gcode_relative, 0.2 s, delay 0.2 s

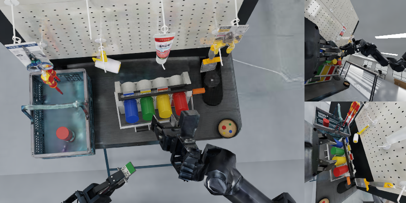R 523 -37 288, 71 30 -63, 7 -93 -36, 55. L 354 99 274, 56 -79 26, -12 -38 -92, 14. Camera 280 4 1603, 22 -1 -97, -4 -100 0

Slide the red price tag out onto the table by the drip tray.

T1 G91 G1 X14.3 Y-3.2 Z-4.5 A-4.2 B-3.0 C0.0 S56.2
T2 G91 G1 X0.1 Y1.7 Z-0.9 A13.6 B-19.1 C3.1 S0.0
